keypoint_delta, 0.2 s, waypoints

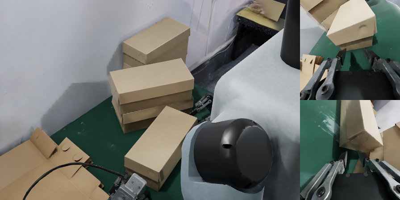R 128 860 858, -78 57 -26, -63 -69 36, 35. L -33 858 625, 26 51 82, 81 34 -47, 54. Camera 888, 0 66 75, 100 0 0

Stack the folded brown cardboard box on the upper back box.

R488503486496495500501501497 L510506515499495504506498499
